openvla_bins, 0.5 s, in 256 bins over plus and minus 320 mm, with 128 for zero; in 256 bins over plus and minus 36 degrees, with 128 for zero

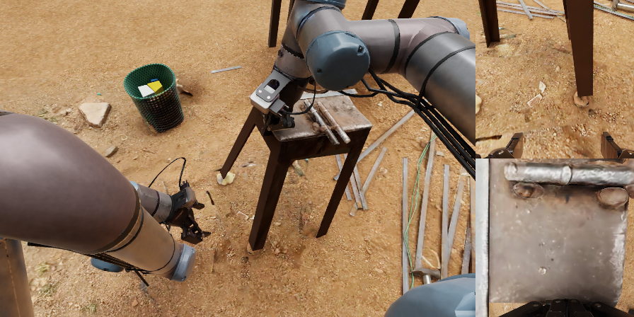R 69 -65 670, -22 63 74, 33 76 -55, 1. L -99 189 854, 55 36 75, 26 79 -56, 87. Camera 961, 0 -58 -81

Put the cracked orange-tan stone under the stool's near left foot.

123 131 129 131 133 124 1 128 128 128 128 128 128 254
